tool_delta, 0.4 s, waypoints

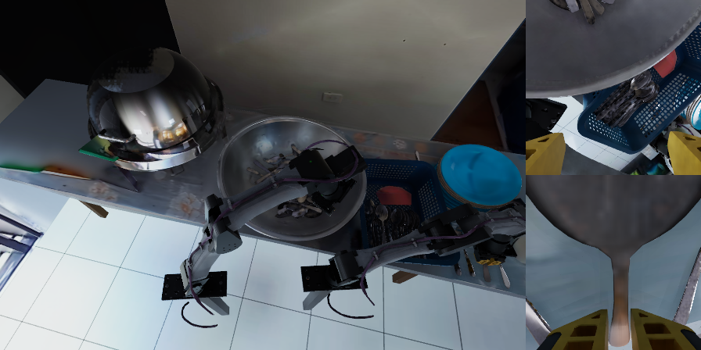R 739 942 248, 17 93 -32, 95 -24 -21, 10. L 202 687 366, 41 88 22, 61 -45 65, 63. Camera 961, -2 84 54, 100 2 0

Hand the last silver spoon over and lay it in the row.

R500500500500500499514 L500499504501500501501
